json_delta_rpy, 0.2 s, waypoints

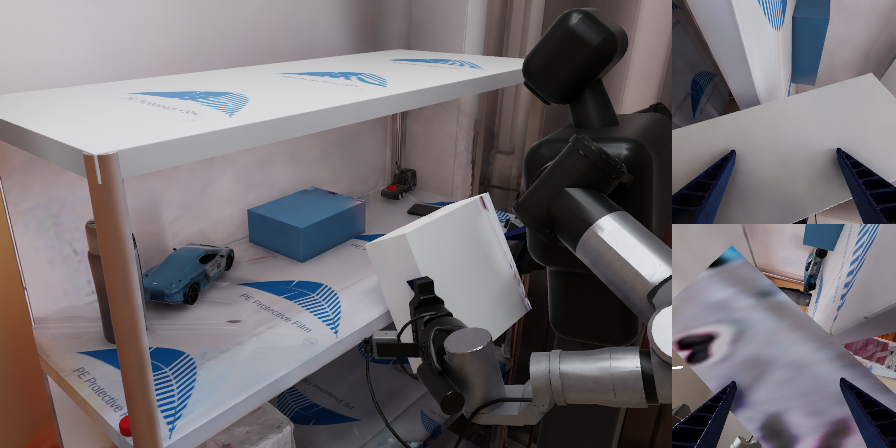R 192 -59 483, 59 79 15, 29 -3 -96, 93. L 225 254 486, 76 -63 -16, 18 -3 98, 92. Camera -204 1081 1027, 55 -75 -38, -81 -59 0

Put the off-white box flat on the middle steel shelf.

{"right": {"position": {"x": -24.6, "y": 4.6, "z": -37.0}, "rotation": {"roll": 0.1, "pitch": -8.6, "yaw": -0.1}}, "left": {"position": {"x": -27.7, "y": -11.2, "z": -39.8}, "rotation": {"roll": -2.4, "pitch": -8.6, "yaw": -0.4}}}
